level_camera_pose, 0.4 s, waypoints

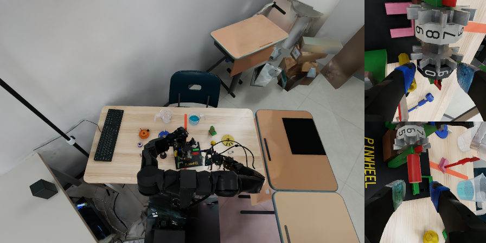R 139 1154 426, -73 51 45, 0 -66 75, 28. L 17 1173 426, 2 95 -31, 15 -31 -94, 49. Camera 1268, 2 87 50, 100 -2 0
R535789357427551545500434575028 L504793357502595469515469406049

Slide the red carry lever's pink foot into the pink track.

R541782356435552555537458583029 L504793357502595469515469406048
